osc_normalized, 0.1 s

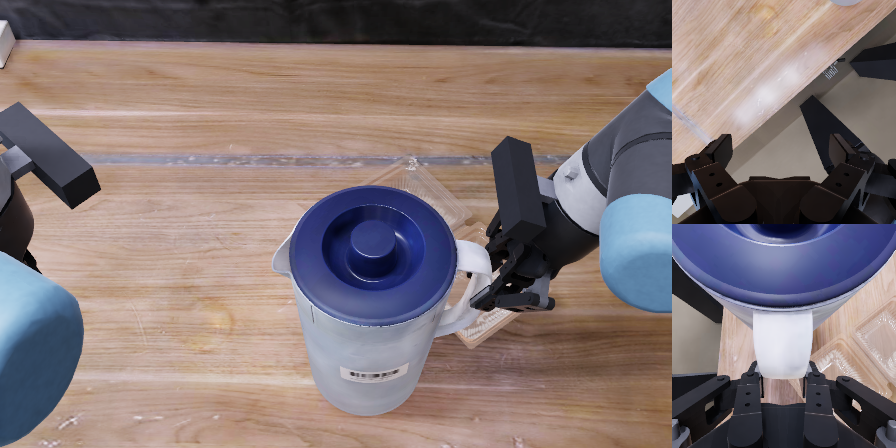R 431 -151 205, 1 42 -91, 100 1 1, 28. L 330 254 316, 0 1 -100, -68 -74 -1, 85. Camera 26 -3 862, 59 1 -81, 1 -100 0

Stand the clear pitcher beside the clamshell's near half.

[-0.001, 0.000, -0.004, 0.000, 0.000, 0.000, 1.00, 0.000, 0.000, 0.000, 0.000, 0.000, 0.000, -1.00]
